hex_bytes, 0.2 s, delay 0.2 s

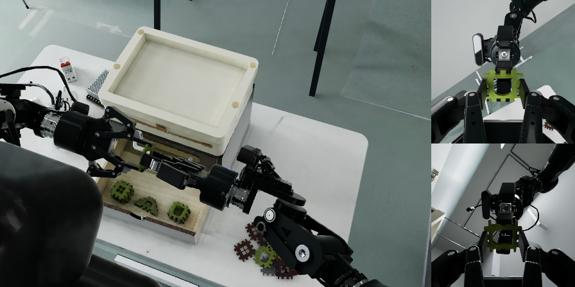R -120 661 353, -91 -4 41, -21 -82 -53, 47. L -135 659 358, 94 11 -31, -31 57 -76, 47. Camera 1115, 0 86 50, 100 0 0

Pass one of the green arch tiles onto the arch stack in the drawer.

8038078028008008004FA7FB8037D37F87F380193B
